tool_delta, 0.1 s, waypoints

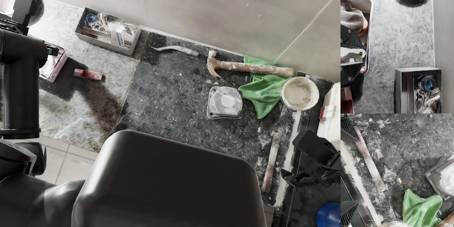R 357 849 52, -14 96 23, 65 -9 75, 98. L -399 906 412, 12 94 31, 94 0 -35, 25. Camera 977, 0 98 21, 100 0 0

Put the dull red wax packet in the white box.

R500500500500500500501 L509517466497496524505
